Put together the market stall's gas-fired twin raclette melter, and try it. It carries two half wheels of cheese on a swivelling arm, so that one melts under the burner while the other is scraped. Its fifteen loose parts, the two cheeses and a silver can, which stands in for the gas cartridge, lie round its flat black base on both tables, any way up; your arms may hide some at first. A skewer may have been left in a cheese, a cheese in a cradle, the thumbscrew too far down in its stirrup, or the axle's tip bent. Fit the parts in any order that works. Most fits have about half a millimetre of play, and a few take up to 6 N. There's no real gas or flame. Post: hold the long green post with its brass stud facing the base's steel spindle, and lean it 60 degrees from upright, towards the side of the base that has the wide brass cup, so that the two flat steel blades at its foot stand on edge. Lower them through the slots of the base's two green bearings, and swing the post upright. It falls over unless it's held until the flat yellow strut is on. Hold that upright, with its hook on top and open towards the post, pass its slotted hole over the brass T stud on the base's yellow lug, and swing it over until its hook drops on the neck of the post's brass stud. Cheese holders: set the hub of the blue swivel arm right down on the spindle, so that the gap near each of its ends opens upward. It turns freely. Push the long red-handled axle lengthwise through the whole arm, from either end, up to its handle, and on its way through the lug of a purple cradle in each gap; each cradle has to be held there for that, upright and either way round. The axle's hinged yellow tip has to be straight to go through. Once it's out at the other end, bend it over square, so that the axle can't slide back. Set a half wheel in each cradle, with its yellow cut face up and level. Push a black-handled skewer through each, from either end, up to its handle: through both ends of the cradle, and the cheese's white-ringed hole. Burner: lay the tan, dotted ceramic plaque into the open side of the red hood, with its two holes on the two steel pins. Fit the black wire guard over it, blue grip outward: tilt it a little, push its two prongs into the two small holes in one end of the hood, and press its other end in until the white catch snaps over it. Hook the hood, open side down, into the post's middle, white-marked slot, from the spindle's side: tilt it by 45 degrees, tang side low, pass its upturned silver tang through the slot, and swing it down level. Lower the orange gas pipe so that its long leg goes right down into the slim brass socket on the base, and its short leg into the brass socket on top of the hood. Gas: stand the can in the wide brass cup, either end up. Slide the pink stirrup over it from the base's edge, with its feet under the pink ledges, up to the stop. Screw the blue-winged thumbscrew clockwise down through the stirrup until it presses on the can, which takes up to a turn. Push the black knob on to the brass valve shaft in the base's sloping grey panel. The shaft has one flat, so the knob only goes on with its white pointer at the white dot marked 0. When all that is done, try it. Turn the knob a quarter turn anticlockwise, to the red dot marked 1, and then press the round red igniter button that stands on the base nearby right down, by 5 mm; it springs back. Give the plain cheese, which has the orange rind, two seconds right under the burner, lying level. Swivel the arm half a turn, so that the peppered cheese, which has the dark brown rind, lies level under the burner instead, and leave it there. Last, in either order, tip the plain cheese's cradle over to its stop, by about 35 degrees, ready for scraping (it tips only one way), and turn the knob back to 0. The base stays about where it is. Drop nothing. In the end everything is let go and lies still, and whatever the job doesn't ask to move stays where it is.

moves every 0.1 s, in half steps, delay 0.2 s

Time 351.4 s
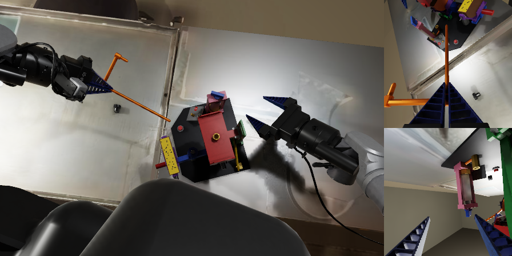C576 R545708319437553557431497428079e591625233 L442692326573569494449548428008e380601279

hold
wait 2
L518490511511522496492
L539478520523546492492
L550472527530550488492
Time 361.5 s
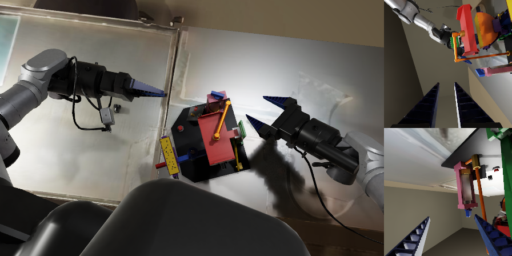C576 R545708319437552557431497428079e591624234 L480677316597503476501599514029e397637280

L451538504451468485500
L451542504452466485500
L450544502453466487500
L450550502453466487500
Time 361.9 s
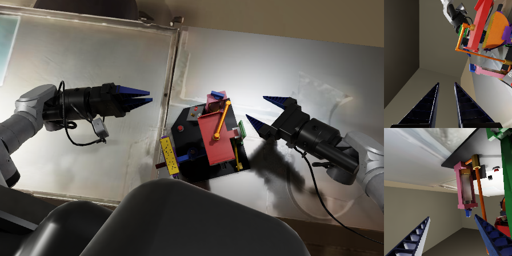C576 R545708319437552557431497428079e591624234 L470684317599485505516595474029e395645268

L454548501454464484500
L453556504454464484500
L454556501454464482500
L451562504454462484500
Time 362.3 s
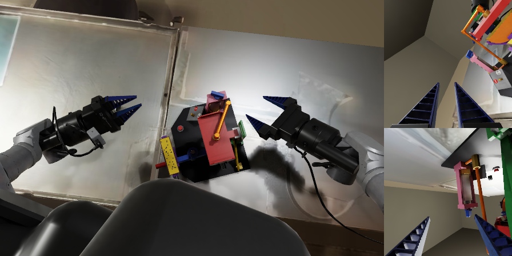C576 R545708319437552557431497428079e591624234 L460694318591481536536578449029e394650256

L451562500458462483500
L454564503460460482500
L454570501458460483500
L454572501460460482500
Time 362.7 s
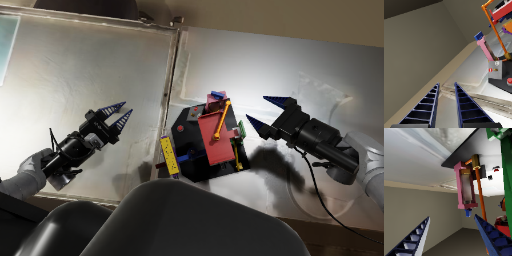C576 R545708319437552557431497428079e591624234 L450707319575487565561553441029e395654244

L454574501462458481500
L452580502463456483500
L451584500463454483500
L456578500467456484500
